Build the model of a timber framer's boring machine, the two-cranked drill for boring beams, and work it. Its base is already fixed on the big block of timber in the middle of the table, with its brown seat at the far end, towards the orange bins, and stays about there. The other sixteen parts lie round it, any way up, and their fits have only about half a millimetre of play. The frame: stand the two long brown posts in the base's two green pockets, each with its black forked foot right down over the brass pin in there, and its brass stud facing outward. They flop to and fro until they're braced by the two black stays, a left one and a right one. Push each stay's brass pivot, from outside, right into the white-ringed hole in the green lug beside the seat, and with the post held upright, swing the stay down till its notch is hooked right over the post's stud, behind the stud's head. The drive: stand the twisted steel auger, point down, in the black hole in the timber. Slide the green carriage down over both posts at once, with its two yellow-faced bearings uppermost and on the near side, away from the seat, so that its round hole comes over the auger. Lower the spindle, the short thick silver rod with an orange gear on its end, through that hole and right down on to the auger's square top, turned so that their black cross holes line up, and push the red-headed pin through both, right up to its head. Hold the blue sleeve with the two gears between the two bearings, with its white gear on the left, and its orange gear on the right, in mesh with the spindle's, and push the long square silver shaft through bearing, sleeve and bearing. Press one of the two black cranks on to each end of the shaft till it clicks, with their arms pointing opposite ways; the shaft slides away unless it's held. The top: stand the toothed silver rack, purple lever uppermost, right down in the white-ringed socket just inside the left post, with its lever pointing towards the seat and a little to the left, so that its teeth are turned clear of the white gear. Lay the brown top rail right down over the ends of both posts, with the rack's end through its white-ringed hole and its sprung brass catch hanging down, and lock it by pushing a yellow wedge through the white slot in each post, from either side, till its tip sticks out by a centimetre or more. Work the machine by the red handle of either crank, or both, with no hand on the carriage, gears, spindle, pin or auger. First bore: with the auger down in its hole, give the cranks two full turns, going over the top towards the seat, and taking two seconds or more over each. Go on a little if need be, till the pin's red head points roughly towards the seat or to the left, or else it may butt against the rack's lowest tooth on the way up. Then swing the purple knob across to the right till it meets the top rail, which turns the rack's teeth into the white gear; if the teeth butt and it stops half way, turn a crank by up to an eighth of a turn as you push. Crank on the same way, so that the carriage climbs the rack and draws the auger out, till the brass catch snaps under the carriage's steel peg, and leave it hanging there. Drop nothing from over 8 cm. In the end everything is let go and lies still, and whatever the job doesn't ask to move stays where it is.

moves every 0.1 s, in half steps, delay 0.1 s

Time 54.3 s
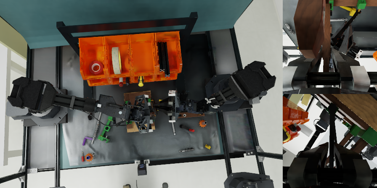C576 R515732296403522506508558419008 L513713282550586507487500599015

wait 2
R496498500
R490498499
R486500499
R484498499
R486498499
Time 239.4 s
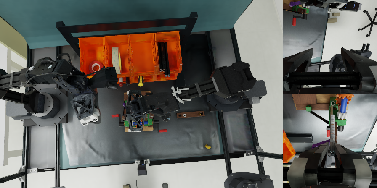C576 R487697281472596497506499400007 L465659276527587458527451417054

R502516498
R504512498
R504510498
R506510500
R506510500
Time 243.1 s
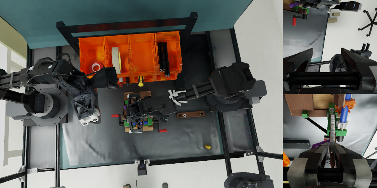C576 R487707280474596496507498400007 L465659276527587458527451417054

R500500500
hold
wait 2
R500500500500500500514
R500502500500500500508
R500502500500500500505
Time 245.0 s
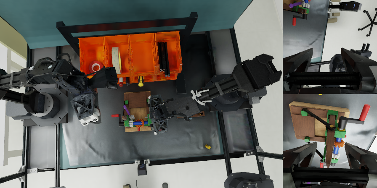C576 R515710281485599502517504402054 L465659276527587458527451417054

R636566529509486485500
R626582529505496486500
R619596524499504488500
R605606517493516491500
R594610510490526493500
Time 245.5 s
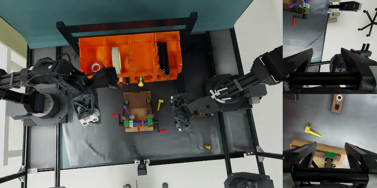C576 R542728286495600505521506402054 L465659276527587458527451417054

R572608507492524493500
R554604508494516494500
R532570508498508496500
R518536507500506496500
R512518505
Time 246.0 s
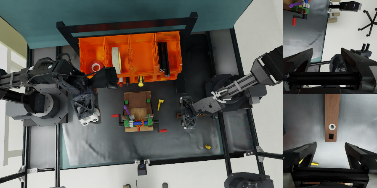C576 R553746287497600500509500400054 L465659276527587458527451417054

R510512505
R512512505502502494500
R510510505
R510508503
R506506500
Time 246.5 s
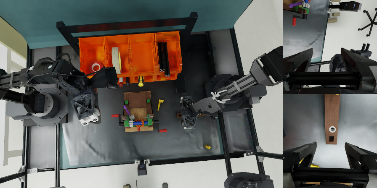C576 R554747287498600500507500400054 L465659276527587458527451417054

R504504502
hold
hold
hold
R498518504498500500488
R496538506498500500488
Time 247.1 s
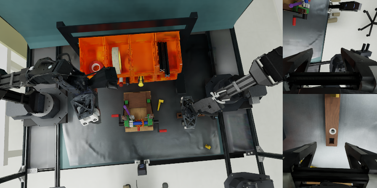C576 R555748287499600500507500400052 L465659276527587458527451417054

R496548506498500502493
R496548506
R498538504
R498530502
R498520502
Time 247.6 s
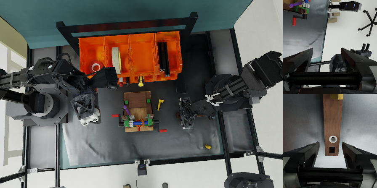C576 R554757287499600499507499400043 L465659276527587458527451417054

R498514502
R500506500
R502502498
hold
hold
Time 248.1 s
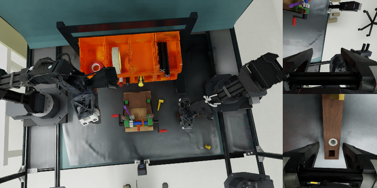C576 R554760287499600499507499400043 L465659276527587458527451417054

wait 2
R500500500500498500460
R502500500500498500460
R500500500500498500471
R500500500500498500473
R500500500500498500473
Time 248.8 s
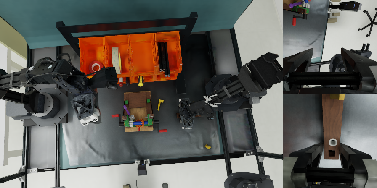C576 R554760287498600499507499400028 L465659276527587458527451417054

R500500500500498500473
hold
hold
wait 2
R492468497498502502490 L512512499507508492500
R486438493498502506490 L524522496515518483500
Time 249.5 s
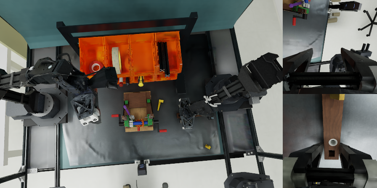C576 R554759287499600499508499400028 L466660276527587458526452416054

R467424480487512521490 L540526499524526472500
R452428469475520536490 L550526499528530466500
R439428458463530548490 L558524506535534460500
R433428455456534553490 L564524508541536457500
R431418459452536557490 L566520506545538457500
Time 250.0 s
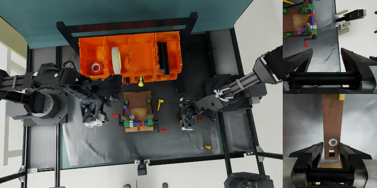C576 R547746282478597486498485401028 L475664278541586469496468405054

R432408463450536557490 L564516504547540457500
R438396470446534554490 L560514504551540459500
R444388472444532552490 L558512506551540461500
R449378483442532552490 L554506504553540463500
R456372493440532552490 L552504502553538463500
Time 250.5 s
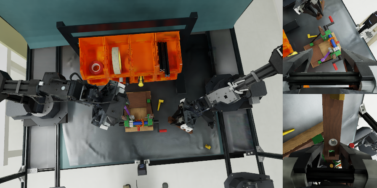C576 R535726276438570464488447416028 L489667280560578484461511408054

R460366497438530552490 L548500495552538465500
R460360499436528552490 L547498491554538466500
R456362503436524550490 L543492487554540466500
R454364505436524550490 L539490481556540468500
R447366508436524550490 L536488476556538468500
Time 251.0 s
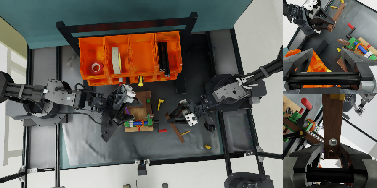C576 R527699275412524459500413450028 L499666280576565494446557439054

R441368510434524550490 L532488468556538468500
R445368512434520552490 L529488462554538470500
R453370519436518554490 L527486462552536471500
R468388522445516548490 L538490465540528475500
R480400523453514545490 L550490467528520478500
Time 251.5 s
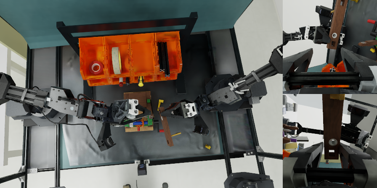C576 R517676279407476474527404489028 L505663275587549494451586486054

R489432513468508530490 L536494478513510487500
R493458508483502517490 L517486485505506492500
R496474502489500509490 L507482488
R496476502491500507490 L505482490
R498476502491500507490 L503484490
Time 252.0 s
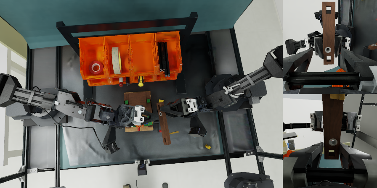C576 R516668281410461482540408501028 L510665272589545493455589499054

R498476502492500505490 L501484490
R498482502496500504490 L501488492
R498490500 L500490494
R500494500 L500494498
R500496502
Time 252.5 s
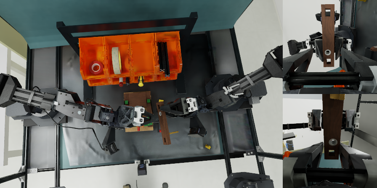C576 R516666281411458483542409503028 L511663271590543492457590498055

hold
hold
hold
hold
R502496502
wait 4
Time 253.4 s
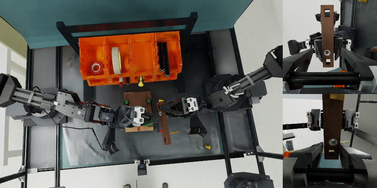C576 R516665281411458483542409504028 L511662271590543492457590498055

hold
L518510499
L536518500498498500500
L546526505
L547522511500496498500
L539516513
L531512510
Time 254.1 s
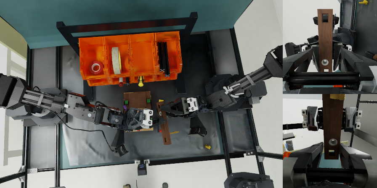C576 R516665281411458483542409504028 L518667270590543492457590497055

L523506512
L515504511
L508500507
L502498500502500500500
L500496498
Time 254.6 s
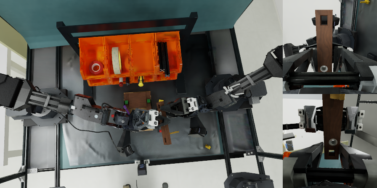C576 R516665281411458483542409504028 L521668270590543493457590497055

hold
hold
hold
L500500502502502500460
L500498502502502498460
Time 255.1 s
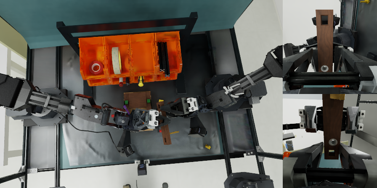C576 R516665281411458483542409504028 L522668270590543493457590497048

L502500502500500500460
L500502502500500500473
L500502502500500500473
L500502502500500500473
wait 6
R498502500500500500514
R500500500500500502512
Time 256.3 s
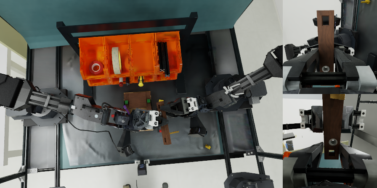C576 R516665281411458483542409504028 L522668270590542492457590498027

R498500498500500500510
R498504500
R498504498
hold
R518512503
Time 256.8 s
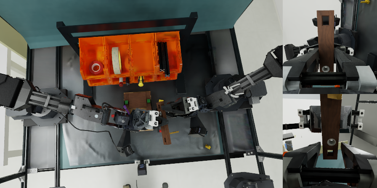C576 R516665281411458483542410504038 L522668270590543492457590498027

R536520508 L500498498
R555522510500500502517
R564520508500498502517
R546512505500498502509 L499506512489490507490
R524504504 L496514526479482515490
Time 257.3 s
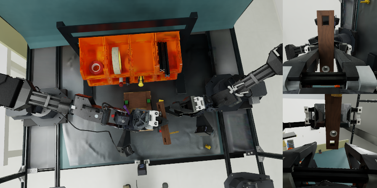C576 R524670283411458483542409504054 L521669270590543492456590497027

R510500503 L492520530468472522490
R506498502 L490520531464468526490
R504500500 L484524529458462529490
R504500500 L476528524454458533490
R504498500 L471526520454452535490
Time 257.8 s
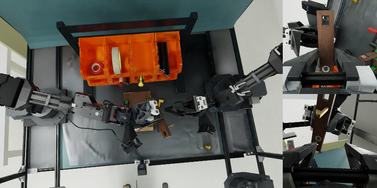C576 R525670283411458483542409505054 L518674275581559499445575463027

L467524518456450535490
L461522517458450535490
L457522513460448533490
L455518517462444533490
L451516515464444534490
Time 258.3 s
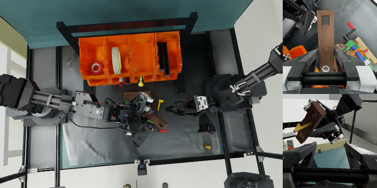C576 R526670283411458483542409504054 L509680279561579504454540421027

L451516515468442534490
L453518513468440534490
L462526505470442532490
L468532504472442532490
L488554501480458523490
